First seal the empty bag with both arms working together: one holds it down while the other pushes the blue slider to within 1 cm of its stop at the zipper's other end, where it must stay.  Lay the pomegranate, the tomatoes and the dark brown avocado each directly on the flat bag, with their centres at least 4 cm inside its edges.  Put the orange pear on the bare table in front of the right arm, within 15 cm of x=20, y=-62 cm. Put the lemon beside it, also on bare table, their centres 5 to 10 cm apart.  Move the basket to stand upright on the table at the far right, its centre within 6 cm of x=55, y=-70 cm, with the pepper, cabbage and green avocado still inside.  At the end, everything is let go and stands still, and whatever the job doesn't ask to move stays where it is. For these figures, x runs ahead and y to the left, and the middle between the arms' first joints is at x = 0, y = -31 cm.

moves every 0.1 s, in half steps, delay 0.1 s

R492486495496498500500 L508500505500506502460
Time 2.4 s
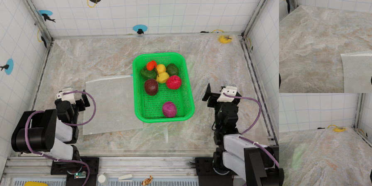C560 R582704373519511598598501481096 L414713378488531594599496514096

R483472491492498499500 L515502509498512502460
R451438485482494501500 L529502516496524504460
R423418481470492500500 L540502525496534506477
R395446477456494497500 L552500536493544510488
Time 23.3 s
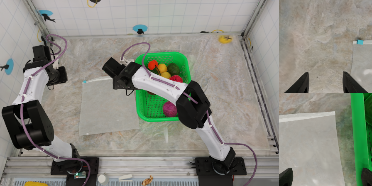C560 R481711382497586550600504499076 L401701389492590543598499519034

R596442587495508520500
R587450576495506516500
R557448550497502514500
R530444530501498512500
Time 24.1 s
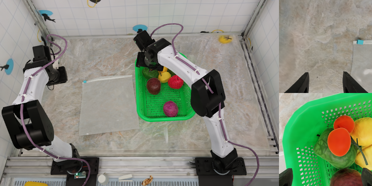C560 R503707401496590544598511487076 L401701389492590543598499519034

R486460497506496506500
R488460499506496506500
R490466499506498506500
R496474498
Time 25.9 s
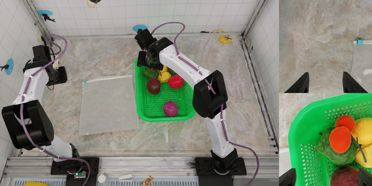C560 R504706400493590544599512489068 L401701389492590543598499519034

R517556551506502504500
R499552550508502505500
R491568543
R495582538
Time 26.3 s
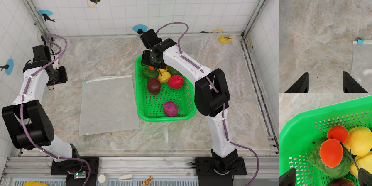C560 R507708405492588547598515489068 L401701389492590543598499519034

R500592536
R504580528
R506566524
R509554521
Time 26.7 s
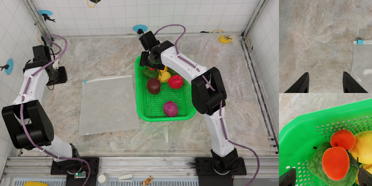C560 R506713408492588547598515489068 L401701389492590543598499519034

R509554519
R509554517
R509554517
R509550513494500498500
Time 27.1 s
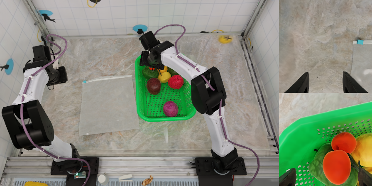C560 R506714409492587548598515489068 L401701389492590543598499519034

R508538505
R502518500
hold
R496496500
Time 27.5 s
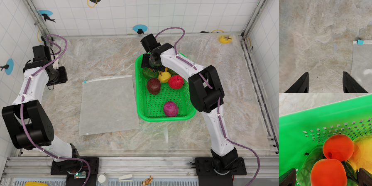C560 R507720410493589545598514488068 L401701389492590543598499519034

R498496500
hold
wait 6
R498498498500500500460
R498498498500500500460
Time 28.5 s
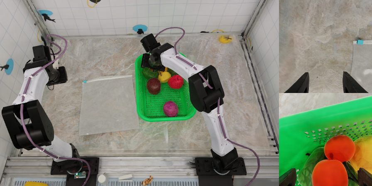C560 R507720410492589546598514489059 L401701389492590543598499519034

R498498498500500500462
R500498500500502500477
R500498500500502500479
R500498500500502500479
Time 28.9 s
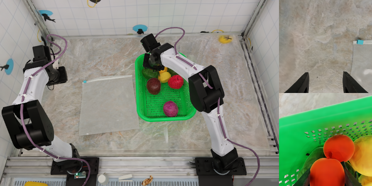C560 R507720410492589546598514489032 L401701389492590543598499519034

R500498500500502500479
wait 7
R500484494
R501468488
R496436476500498500490
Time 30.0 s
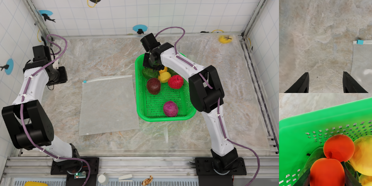C560 R507719410492589545598515488032 L401701389492590543598499519034

R490408463500496500490
R481374449
R474346438
R447358426519492493490
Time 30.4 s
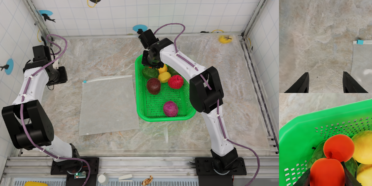C560 R505711407492590544598514489032 L401701389492590543598499519034

R427384419531488484490
R402430415540486475490
R383460422546486471490
R380474438554488472490
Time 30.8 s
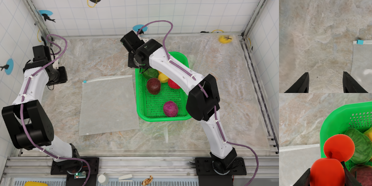C560 R489697395493584554600508501032 L401701389492590543598499519034

R377480456560492472490
R384512472560494474490
R389536480558494474490
R423576489540496477490
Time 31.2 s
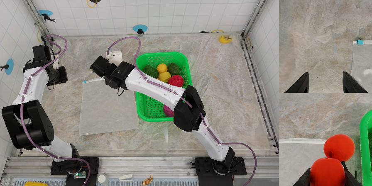C560 R469699384497570572599493512032 L401701389492590543598499519034

R446602498525500482490
R470618506515504487490
R483628509509504491490
R492610505507504492490
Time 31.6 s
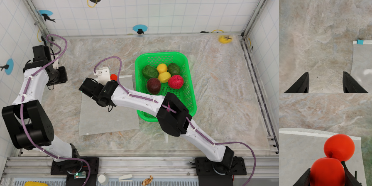C560 R460716382501563578597482513032 L401701389492590543598499519034

R494590504506502496490
R494562504508502501490
R496544502508502501490
R503528510508504501490
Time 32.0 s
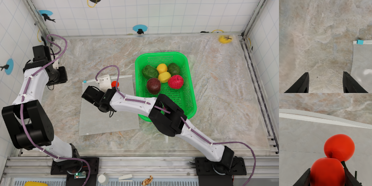C560 R460730382503564577597479513032 L401701389492590543598499519034

R511522517508506501490
R513518515508506499490
R513518511506506498490
R513516509506506496490
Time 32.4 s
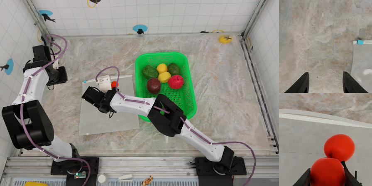C560 R459731383502563578597480513032 L401701389492590543598499519034

R513518509506504496490
R513518509506504496490
R514518507506504496490
R512512507504504496490
R506506506
